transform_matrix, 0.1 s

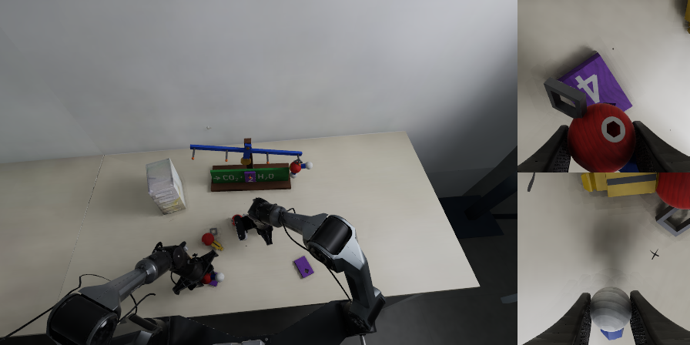R 318 -51 39, 21 -6 -98, 96 19 20, 29. L 151 153 56, -2 -27 -96, 58 -79 20, 45. Camera -87 -25 983, 56 -3 -83, -9 -100 -3
right matrix: -0.178 0.961 0.211 0.318 0.979 0.194 -0.057 -0.051 -0.096 0.197 -0.976 0.039; gripper: 0.029
left matrix: 0.812 0.584 -0.023 0.151 0.557 -0.786 -0.268 0.153 -0.175 0.205 -0.963 0.056; gripper: 0.045

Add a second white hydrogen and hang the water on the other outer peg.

right matrix: -0.238 0.928 0.286 0.323 0.968 0.250 -0.008 -0.050 -0.079 0.275 -0.958 0.054; gripper: 0.000
left matrix: 0.912 0.397 0.099 0.165 0.409 -0.880 -0.242 0.153 -0.009 0.262 -0.965 0.063; gripper: 0.000
